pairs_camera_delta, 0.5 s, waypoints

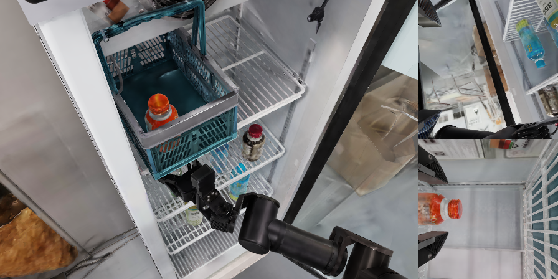R -129 27 921, -65 -63 43, 76 -54 36, 68. L 27 395 876, 71 -37 60, 42 -46 -78, 106. Camera 1177, 0 -56 -83

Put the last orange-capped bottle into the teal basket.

R: position x=-45 y=-49 z=+30 rotation rx=-0.7 ry=-0.1 rz=+0.4 grip=+1
